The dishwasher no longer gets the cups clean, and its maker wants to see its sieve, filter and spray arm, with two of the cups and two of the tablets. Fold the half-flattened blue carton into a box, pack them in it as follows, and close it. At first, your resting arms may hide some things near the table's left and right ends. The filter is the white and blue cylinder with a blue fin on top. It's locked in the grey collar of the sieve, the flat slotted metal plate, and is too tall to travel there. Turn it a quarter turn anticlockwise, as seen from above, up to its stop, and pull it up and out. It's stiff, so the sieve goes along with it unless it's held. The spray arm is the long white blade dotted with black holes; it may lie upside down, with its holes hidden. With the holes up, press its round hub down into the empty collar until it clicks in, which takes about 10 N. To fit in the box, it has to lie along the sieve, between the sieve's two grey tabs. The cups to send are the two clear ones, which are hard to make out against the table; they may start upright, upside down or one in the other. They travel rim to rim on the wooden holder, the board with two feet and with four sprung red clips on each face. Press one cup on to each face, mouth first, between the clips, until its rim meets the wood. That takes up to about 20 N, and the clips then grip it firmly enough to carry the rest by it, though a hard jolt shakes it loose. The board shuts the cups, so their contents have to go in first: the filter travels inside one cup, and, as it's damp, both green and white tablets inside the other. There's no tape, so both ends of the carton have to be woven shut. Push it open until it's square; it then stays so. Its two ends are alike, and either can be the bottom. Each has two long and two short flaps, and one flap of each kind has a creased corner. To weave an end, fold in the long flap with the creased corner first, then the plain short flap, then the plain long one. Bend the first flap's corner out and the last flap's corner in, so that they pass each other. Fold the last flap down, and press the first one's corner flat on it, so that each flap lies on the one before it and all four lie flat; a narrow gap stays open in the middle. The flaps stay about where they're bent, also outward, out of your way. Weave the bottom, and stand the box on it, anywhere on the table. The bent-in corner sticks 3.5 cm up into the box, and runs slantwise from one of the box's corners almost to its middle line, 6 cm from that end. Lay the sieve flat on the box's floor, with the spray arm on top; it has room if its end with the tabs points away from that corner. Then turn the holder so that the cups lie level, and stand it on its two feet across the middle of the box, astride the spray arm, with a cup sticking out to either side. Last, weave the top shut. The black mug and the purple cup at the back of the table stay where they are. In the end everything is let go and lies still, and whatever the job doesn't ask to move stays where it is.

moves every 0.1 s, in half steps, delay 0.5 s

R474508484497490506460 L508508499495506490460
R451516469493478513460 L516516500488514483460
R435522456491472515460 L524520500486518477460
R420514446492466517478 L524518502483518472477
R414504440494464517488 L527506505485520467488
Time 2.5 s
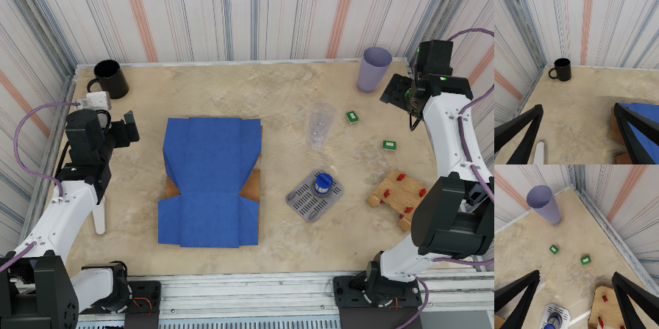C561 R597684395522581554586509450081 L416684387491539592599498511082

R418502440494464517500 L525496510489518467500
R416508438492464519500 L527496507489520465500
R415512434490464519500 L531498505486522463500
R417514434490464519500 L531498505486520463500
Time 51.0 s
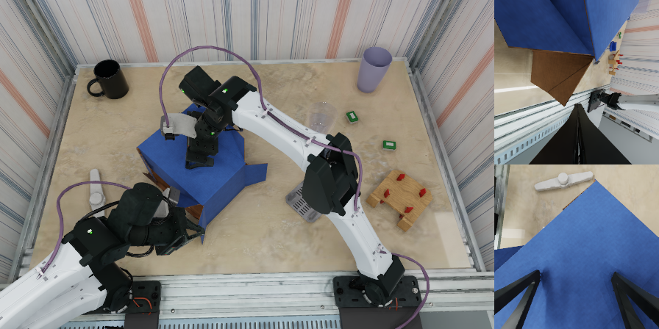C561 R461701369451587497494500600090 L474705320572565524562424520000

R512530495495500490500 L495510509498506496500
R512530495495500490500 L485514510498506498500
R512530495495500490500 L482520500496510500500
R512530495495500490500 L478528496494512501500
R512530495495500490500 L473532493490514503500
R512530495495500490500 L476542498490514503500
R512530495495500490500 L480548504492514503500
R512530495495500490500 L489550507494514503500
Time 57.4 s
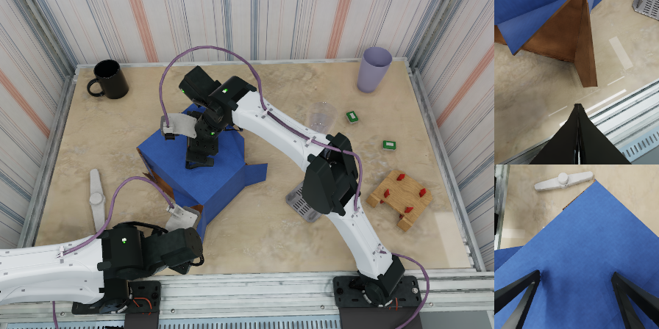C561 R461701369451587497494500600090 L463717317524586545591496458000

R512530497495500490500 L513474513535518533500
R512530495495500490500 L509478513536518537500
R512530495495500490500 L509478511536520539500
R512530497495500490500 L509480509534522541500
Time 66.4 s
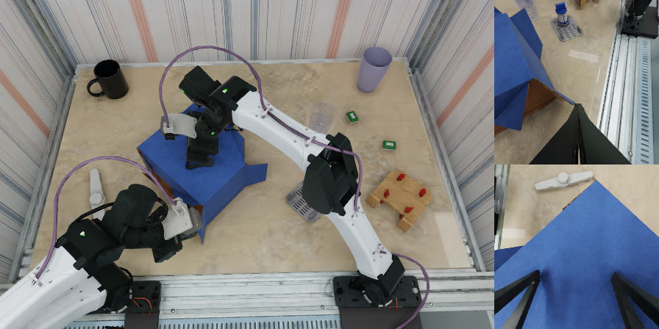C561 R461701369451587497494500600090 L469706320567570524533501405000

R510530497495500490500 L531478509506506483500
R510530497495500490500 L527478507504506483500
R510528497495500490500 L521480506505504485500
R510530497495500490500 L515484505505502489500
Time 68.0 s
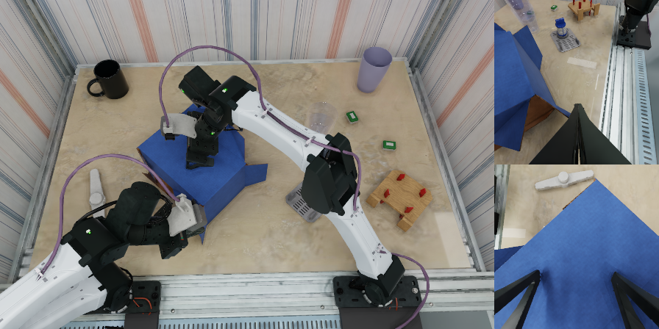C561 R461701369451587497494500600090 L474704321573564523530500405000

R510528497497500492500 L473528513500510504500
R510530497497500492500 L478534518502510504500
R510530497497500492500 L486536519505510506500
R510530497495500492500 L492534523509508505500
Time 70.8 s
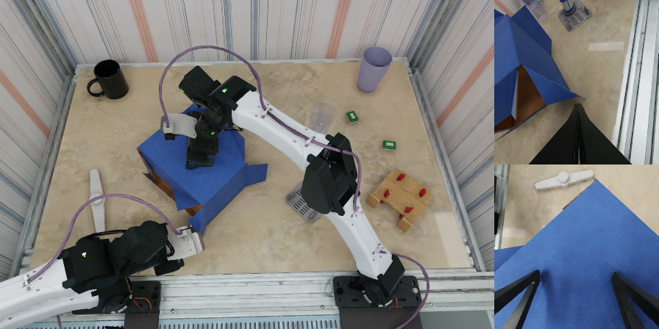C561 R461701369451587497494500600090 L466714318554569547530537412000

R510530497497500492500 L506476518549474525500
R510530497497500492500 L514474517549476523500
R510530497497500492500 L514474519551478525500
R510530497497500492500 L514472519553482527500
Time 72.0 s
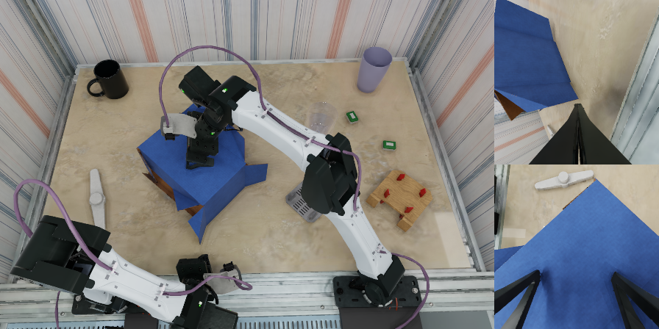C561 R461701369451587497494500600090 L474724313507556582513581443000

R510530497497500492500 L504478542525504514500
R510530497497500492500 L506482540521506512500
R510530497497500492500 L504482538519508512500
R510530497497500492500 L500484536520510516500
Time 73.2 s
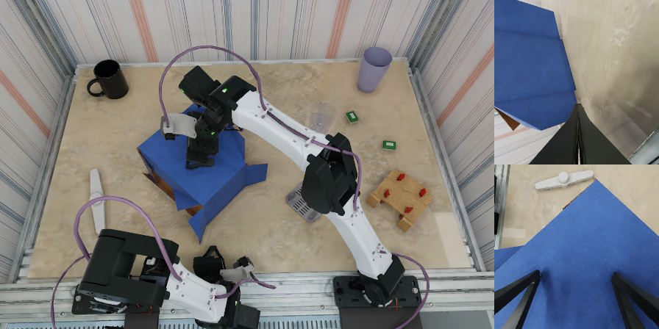C561 R461701369451587497494500600090 L477729320497545589512589456000

R510530497497500492500 L492468517516508517500
R510530497497500492500 L490468517516508517500
R510530497497500492500 L490468517516508517500
R510530497495500492500 L490468517517508514500
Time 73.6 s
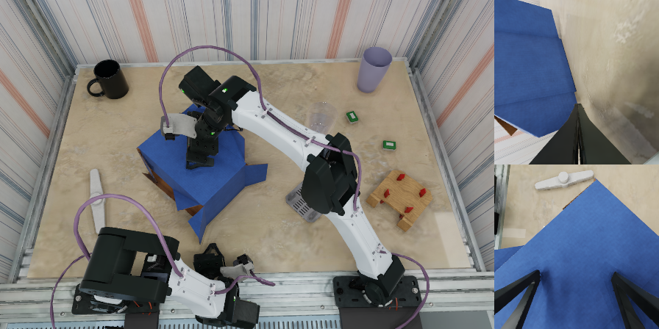C561 R461701369451587497494500600090 L476729322496544590509590456000

R510530497495500492500 L491470513515506513500
R510530497497500492500 L493476511513506513500
R510530497497500492500 L491482507509504511500
R510530497497500492500 L492488505505502508500
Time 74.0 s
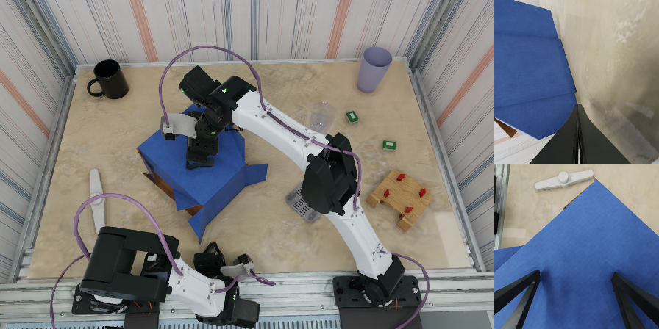C561 R461701369451587497494500600090 L476729323497543590507590457000

R510530497497500492500 L494494503
R510530497495500492500 L496498500
R510530497497500492500
R510530497497500492500
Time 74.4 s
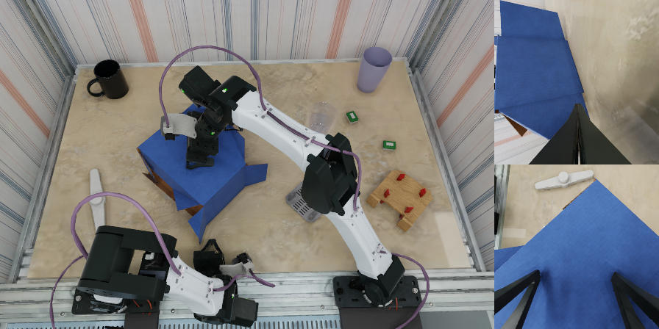C561 R461701369451587497494500600090 L476726324498538592503592462000

R510530497497500492500
R510530497497500492500
R510528497497500492500
R510530497497500492500
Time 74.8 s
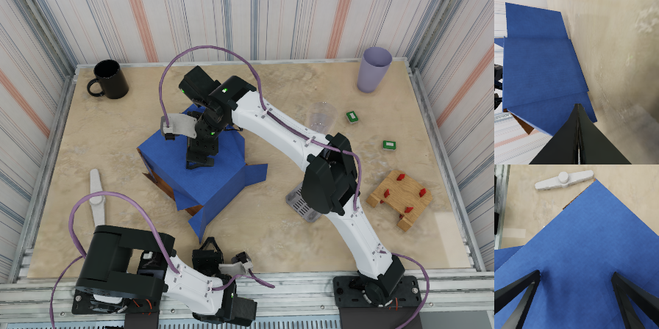C561 R461701369451587497494500600090 L475725324497537593501593463000

R510528497497500492500
R510528497497500492500
R510528497497500492500
R510530497497500492500 L488502503
R510530497497500492500 L477500510500498496500
R510530497497500492500 L465500515499498494500
R510530497495500492500 L464502520499498490500
R510530497497500492500 L472502519499500490500
R510530497497500492500 L480502520501502490500
R510530497497500492500 L492500519501502492500
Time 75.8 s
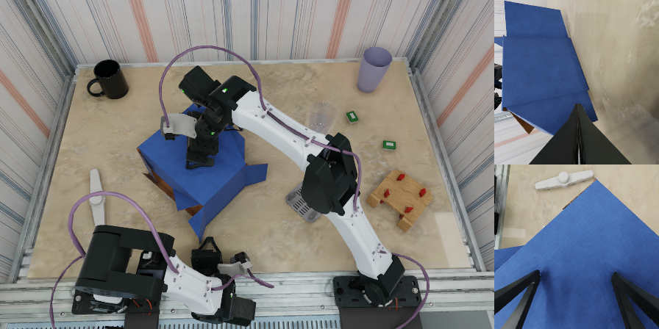C561 R461701369451587497494500600090 L473725325496537593499593463000

R510530497497500492500 L496500519503502494500
R510530497497500492500 L504498520503504494500
R510530497497500492500 L506498520503504494500
R510530497497500492500 L508496519503504492500
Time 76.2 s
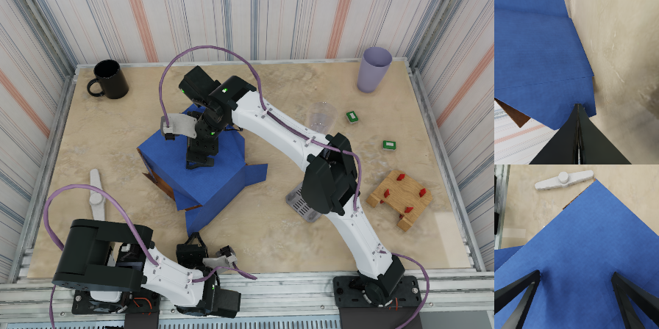C561 R461701369451587497494500600090 L465725328495538592502593462000

R510530497497500492500 L514496519505504491500
R510530497497500492500 L514496519505502493500
R510530497497500492500 L514494519505502493500
R510530497495500492500 L516492519505502491500
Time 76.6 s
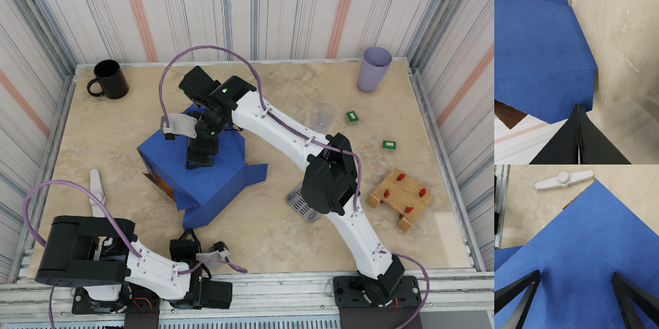C561 R461701369451587497494500600090 L461725331495539592502592461000

R510528497497500492500 L516492519505502491500
R510528497497500492500 L516492519505502491500
R510528497497500492500 L518494518505502491500
R510530497497500492500 L518492518505502491500
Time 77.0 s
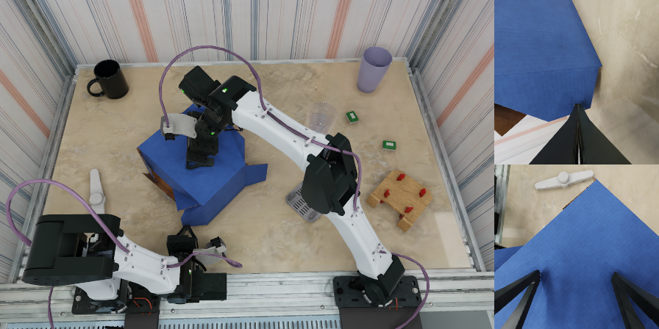C561 R461701369451587497494500600090 L460725333495539592502592461000

R510530497497500492500 L518492520505502491500
R510530497495500492500 L516492523505500489500
R510530497497500492500 L518494522505500489500
R510530497497500492500 L522492522503502490500
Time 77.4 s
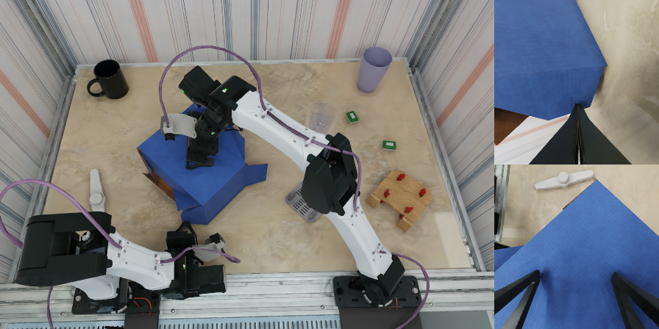C561 R461701369451587497494500600090 L460725335495539592501592461000

R510530497497500492500 L526492520503502488500
R510530497497500492500 L526492522503502488500
R510530497497500492500 L530494521503502486500
R510530497497500492500 L532494523503502486500
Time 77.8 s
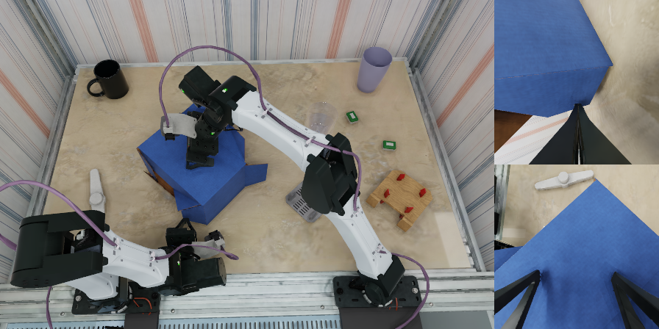C561 R461701369451587497494500600090 L459725338494538592500592462000

R510530497497500492500 L534494523503502486500
R510530497497500492500 L537494525503504486500
R510530497497500492500 L537496527503504486500
R510530497497500492500 L530498519503504490500
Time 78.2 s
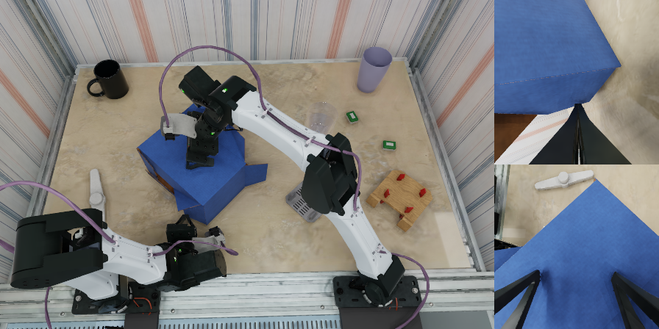C561 R461701369451587497494500600090 L459725340494538592499592462000

R510530497497500492500 L525498512501502494500
R510530497497500492500 L523498506501502492500
R510530497495500492500 L523498506501502490500
R510530497495500492500 L516500500501502492500
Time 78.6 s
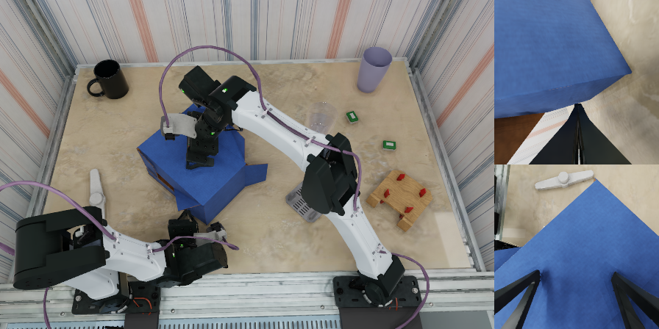C561 R461701369451587497494500600090 L460725343493538592499593462000

R510530497497500492500 L512500497501502494500
R510530497497500492500 L505500493
R510530497497500492500 L499500492500500496500
R510530497497500492500 L501500492
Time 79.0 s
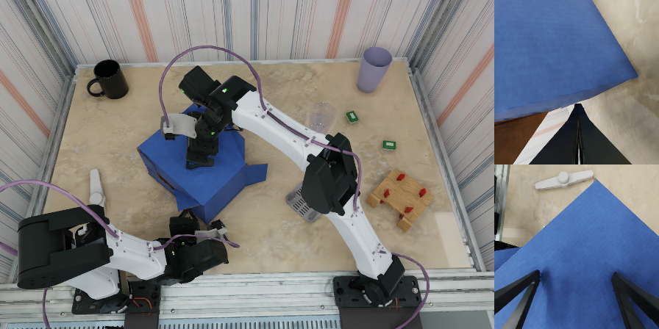C561 R461701369451587497494500600090 L460725344493538592498593462000

R510530497495500492500 L505496489503502490500
R510530497497500492500 L509492485505502485500
R510530497497500492500 L509492487504502483500
R510530497495500492500 L509490493505498485500
R510530497495500492500 L508492499505498487500
R510528497497500492500 L510492501505498489500
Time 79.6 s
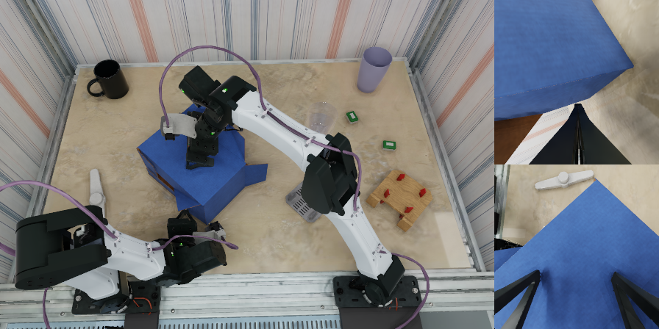C561 R461701369451587497494500600090 L458726343492539592495592461000

R510530497497500492500 L512492501505498487500
R510530497497500492500 L512492501505498489500
R510530497497500492500 L512492501505500489500
R510530497497500492500 L510494501503500492500
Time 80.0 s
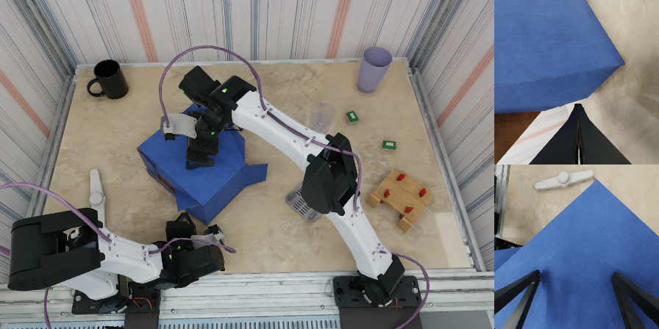C561 R461701369451587497494500600090 L458726341494539592497592461000

R510530497497500492500 L510496503501500494500
R510530497497500492500 L510496503501500494500
R510530497495500492500 L508496501
R510530497497500492500 L506498501
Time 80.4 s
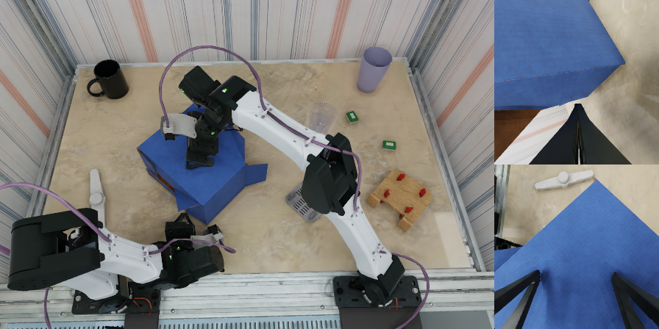C561 R461701369451587497494500600090 L458726341494538592498592462000

R510530497497500492500 L506498501
R510528497497500492500 L504498502
R510530497497500492500
R510530497497500492500
